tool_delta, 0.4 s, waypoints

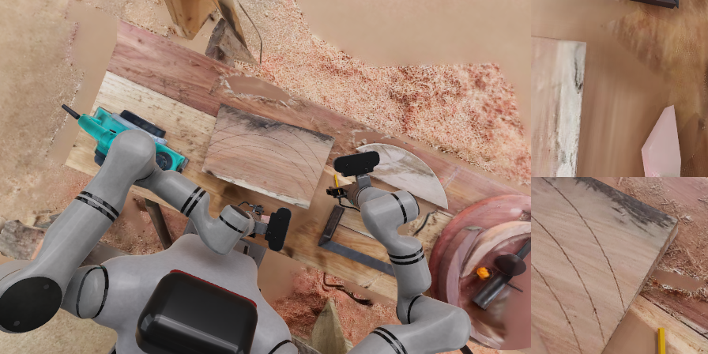R 222 838 -105, 0 100 0, 98 0 20, 63. L -20 862 -206, 14 97 -20, -27 -15 -95, 53. Camera 920, 0 100 -9, 100 0 0

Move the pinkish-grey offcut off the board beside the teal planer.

R500500500500500500501 L505501539500500500499
